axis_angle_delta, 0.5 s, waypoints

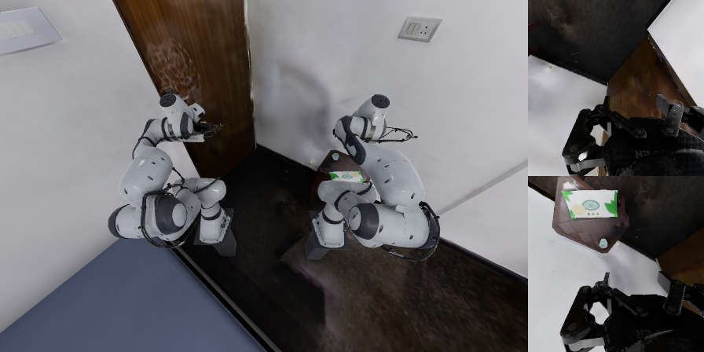R 350 -400 393, 49 0 -87, -3 100 -2, 88. L 347 404 393, 49 -2 -87, 0 100 -3, 88. Camera -458 3 1034, 62 4 -79, 4 -100 -2

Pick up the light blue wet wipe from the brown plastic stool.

right position: 5.3 -2.8 -6.5; rotation: 0.17 0.78 -0.60 9.3; gripper: 7.4
